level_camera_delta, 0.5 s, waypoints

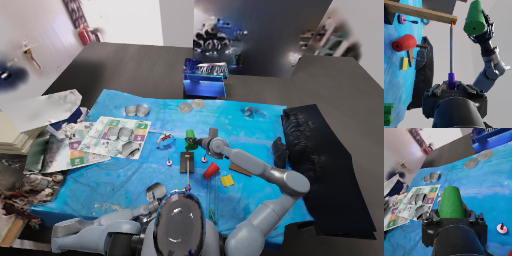R 16 919 626, -48 66 58, 86 48 16, 72. L 17 1018 350, 89 -21 41, -24 -97 0, 19. Camera 1242, 2 79 62, 100 -3 0

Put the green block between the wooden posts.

R485495499491511500483 L500500500500500500487
